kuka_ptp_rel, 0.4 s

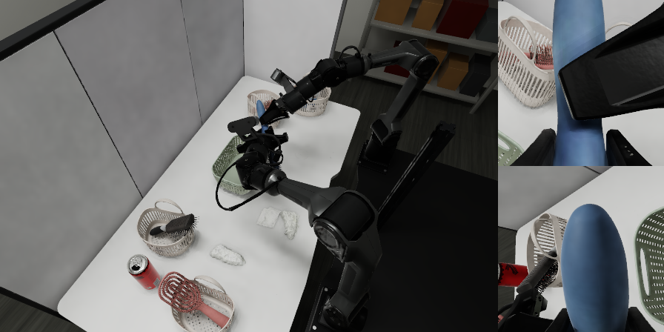R joints 39 84 -72 0 28 56, 352 -40 299, 64 51 -58, -7 -71 -70, 23. L joints -21 100 -70 -86 53 82, 340 -21 275, 18 -93 -32, -85 -31 42, 23. Camera 137 558 897, 25 -56 -79, -91 -41 0

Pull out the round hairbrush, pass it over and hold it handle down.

R: PTP_REL {A1 0.10, A2 -0.23, A3 0.27, A4 -0.48, A5 -0.26, A6 0.14}
R: GRIP(50.4)
L: PTP_REL {A1 -0.04, A2 0.10, A3 -0.19, A4 0.27, A5 0.10, A6 -0.23}
L: GRIP(0.0)
